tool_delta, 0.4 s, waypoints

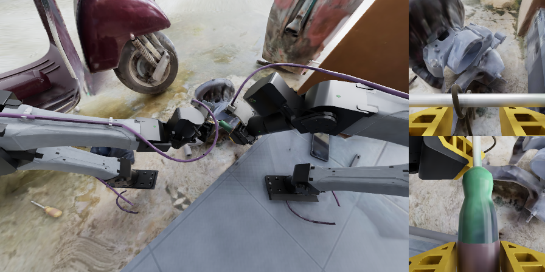R 99 366 222, -44 84 32, 60 1 80, 30. L 5 395 288, 53 48 70, 81 -4 -59, 34. Camera 736, -2 87 49, 100 2 0

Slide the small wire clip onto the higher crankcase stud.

R494500502501498501479 L496499504499499500499
